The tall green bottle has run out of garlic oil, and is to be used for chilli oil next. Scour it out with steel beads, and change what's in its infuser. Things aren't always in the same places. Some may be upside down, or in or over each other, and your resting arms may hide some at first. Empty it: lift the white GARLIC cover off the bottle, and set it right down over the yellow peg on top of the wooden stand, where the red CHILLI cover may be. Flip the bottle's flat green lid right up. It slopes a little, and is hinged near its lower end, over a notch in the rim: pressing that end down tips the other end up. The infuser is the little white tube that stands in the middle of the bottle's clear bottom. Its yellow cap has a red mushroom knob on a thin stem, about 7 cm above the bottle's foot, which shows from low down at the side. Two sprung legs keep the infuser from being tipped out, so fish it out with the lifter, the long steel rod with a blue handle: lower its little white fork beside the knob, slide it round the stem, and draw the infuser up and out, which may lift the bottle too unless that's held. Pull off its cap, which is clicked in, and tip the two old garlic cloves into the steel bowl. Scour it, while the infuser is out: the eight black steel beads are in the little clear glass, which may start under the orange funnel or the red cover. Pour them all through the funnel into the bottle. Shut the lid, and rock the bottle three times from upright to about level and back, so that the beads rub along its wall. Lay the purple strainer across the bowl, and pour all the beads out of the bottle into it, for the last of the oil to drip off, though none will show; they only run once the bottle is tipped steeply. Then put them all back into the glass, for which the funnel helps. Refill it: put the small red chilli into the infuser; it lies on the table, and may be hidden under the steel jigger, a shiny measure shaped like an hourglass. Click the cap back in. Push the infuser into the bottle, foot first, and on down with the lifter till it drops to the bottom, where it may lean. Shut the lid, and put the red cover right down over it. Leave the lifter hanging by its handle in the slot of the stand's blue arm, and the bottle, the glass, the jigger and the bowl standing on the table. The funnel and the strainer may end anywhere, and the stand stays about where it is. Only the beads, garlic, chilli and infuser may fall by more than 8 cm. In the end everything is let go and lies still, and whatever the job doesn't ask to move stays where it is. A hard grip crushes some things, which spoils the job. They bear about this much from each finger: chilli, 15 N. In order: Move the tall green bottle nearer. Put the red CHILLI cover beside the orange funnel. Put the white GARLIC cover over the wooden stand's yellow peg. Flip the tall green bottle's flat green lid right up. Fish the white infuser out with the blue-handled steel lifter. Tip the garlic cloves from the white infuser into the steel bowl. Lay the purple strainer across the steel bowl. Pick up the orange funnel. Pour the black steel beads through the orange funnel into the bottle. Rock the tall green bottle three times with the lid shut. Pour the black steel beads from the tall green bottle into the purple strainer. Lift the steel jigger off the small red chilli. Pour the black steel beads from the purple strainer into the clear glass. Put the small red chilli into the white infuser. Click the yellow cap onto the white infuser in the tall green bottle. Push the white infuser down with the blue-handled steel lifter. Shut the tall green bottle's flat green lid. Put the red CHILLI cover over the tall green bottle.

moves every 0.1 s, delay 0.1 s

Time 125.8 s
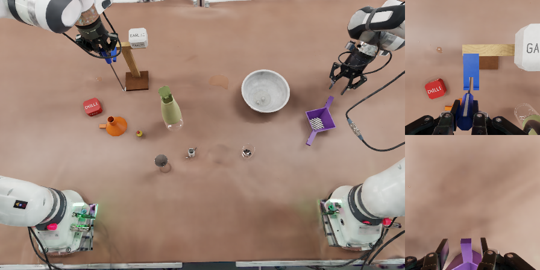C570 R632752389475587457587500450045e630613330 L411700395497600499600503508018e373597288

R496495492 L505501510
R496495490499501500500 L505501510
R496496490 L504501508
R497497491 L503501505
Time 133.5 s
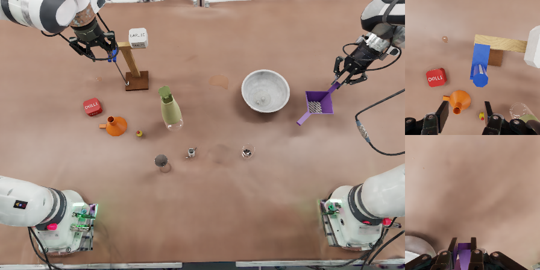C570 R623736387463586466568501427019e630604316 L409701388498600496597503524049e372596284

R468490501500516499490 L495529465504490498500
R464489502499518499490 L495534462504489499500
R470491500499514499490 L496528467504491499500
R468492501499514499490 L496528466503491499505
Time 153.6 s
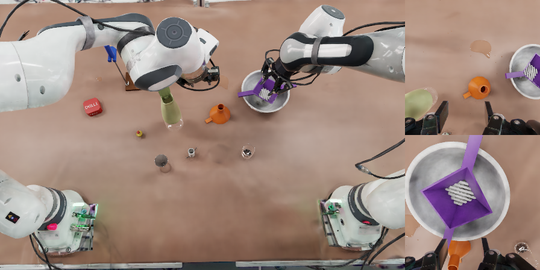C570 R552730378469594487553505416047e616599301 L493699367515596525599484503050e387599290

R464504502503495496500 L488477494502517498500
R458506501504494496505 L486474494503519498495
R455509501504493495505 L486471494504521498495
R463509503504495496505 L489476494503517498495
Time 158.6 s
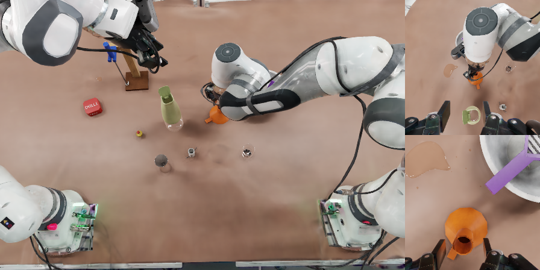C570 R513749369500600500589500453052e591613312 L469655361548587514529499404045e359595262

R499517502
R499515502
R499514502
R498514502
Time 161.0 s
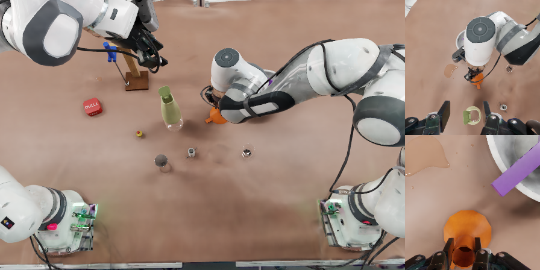C570 R513755369500600500589500454030e589616314 L469655361548587514529500404045e359595262

hold
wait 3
R500485499
R500470499
R500456499
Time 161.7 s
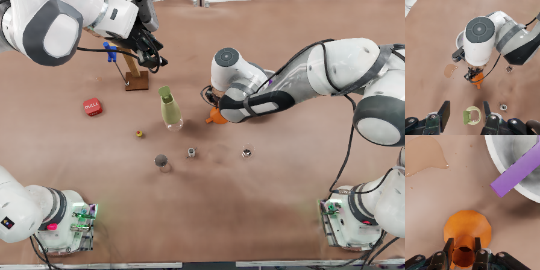C570 R513754370501600500589499454030e590615314 L469655361548587514529500404045e359595262

R499458498
R501453496500499503490
R502451494500498505490
R503450494499498506490
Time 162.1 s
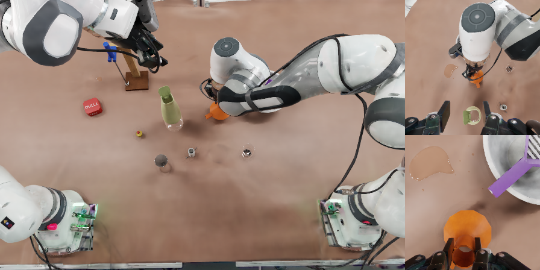C570 R512743371500600499588500453030e593612311 L469655361548587514529500404045e359595262

R507453492498498513490
R510457490498497519490
R514462489498497523490 L504496498504501501500
R517466490499497525490 L508492496508502503500
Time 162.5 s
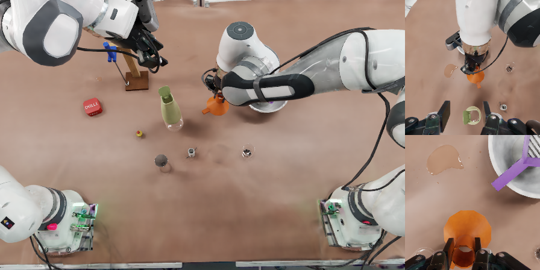C570 R511730370483598494588512455030e600606307 L469655361548586515529500404045e359595261

R518467489500498525490 L511488494511503504500
R517468489500498525490 L510487494513503505500
R516467490501499524490 L514486492513502505500
R516467491501499524490 L518486490513501505500
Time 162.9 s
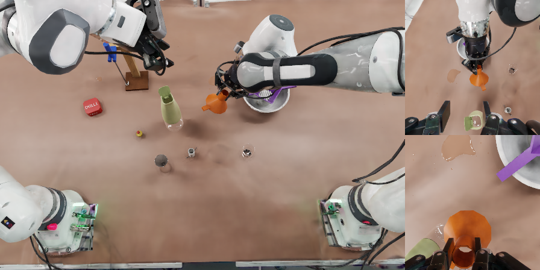C570 R513722368457589487583534456030e609601301 L474652359547585521524511404045e360595260

R516468492501499523490 L523487488513501505500
R517468491500499523490 L526487488513501505500
R517468490499498523490 L527488489512501505500
R517468491499498524490 L529488490511501505500
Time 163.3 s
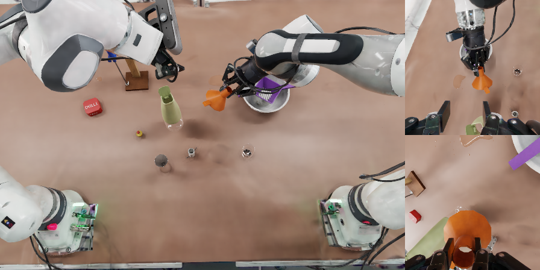C570 R514713366435574484572553455030e614598297 L483649353545584530520523405045e361596257

R517468491499499524490 L530488491510500504500
R517468492499499524490 L533489493510500504500
R517469491498499524490 L536491494509500503500
R517469491498499524490 L539492494509500503500
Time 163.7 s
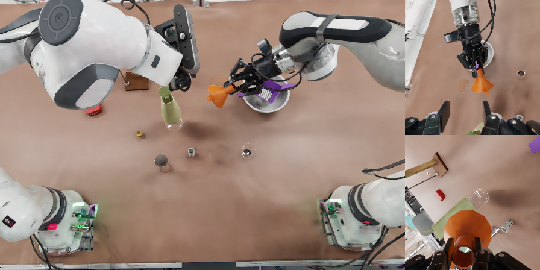C570 R516704365418553480556569455030e618597295 L490647347543582538517533407045e364596256

R516470491498500524490 L540493495508500503500
R516471491498500524490 L541493495508501503500
R515472490497500524490 L541495497507501502500
R514473490497500524490 L540497499507500502500
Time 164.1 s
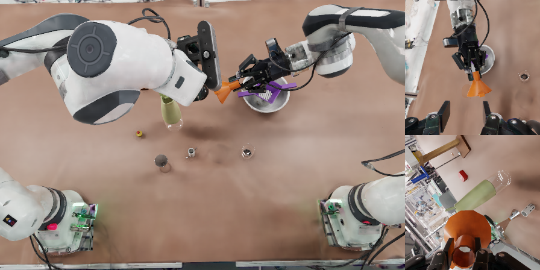C570 R519694363407529476537580453030e620597296 L500646342541580543514541410045e368595258

R513475492497500524490 L540499501506500502500
R512478493496499523490 L539500501506500502500
R510488496497500516490 L531499504504500501500
R509490497497500516490 L524502511
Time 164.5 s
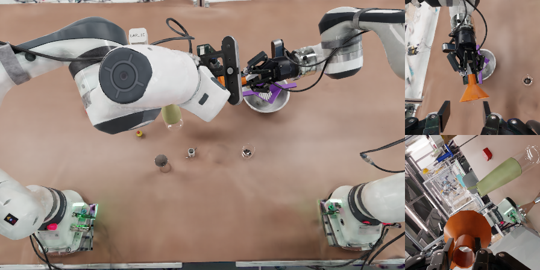C570 R522684361404504473518585451030e621598299 L509648339540578547511547412045e373595261

R507489496497500516490 L518505516
R506489495497500514490 L515505518
R507492497497500513490 L514505516
R506494497497501511490 L514503514
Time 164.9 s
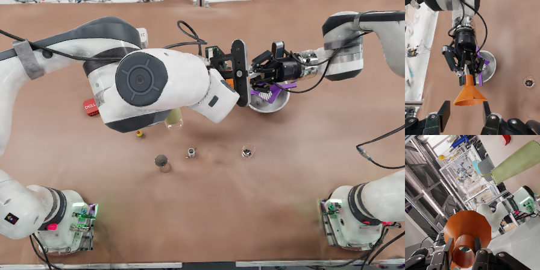C570 R523680360405488472505586449030e621599304 L512651341540579547511547412045e376595265

R506494498497501510490 L513501512
R505495498497501509490 L512500512
R505495498497500508490 L512499512
R504498498498500506490 L511498511
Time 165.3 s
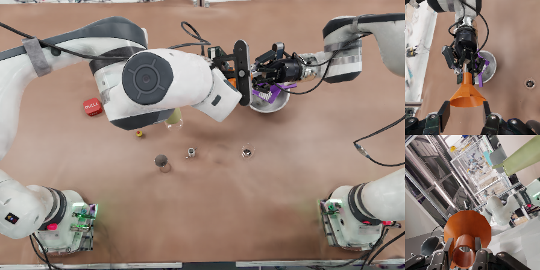C570 R524676360407477472495585447030e620601308 L513652342540579547511547412045e377595266

R503501499498501503490 L511499511
R502504501 L511500511
R501504501 L511499511
R501504500 L510498510
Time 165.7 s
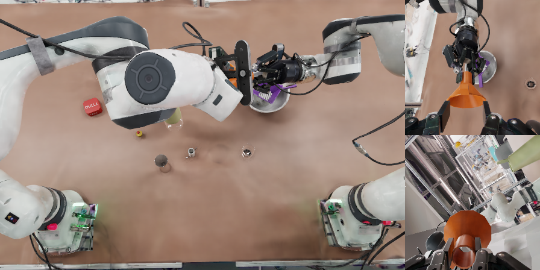C570 R525676360408474472493584446030e620601309 L513653343540579547511547412045e377595267

R501504500 L510497510
R501504500 L509496509
R501504499 L509495509
R501503499 L509495509
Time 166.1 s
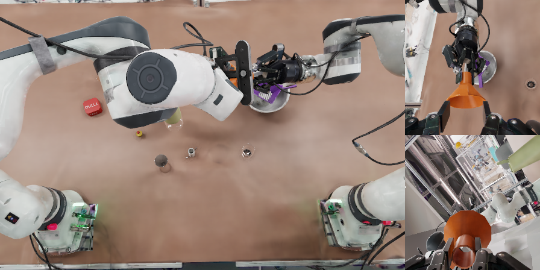C570 R525676360407474472493584446030e620602310 L514653343540578548511547413045e378595268

R500502498 L508497508
R500501498 L506499505
R500500498 L503500503
hold
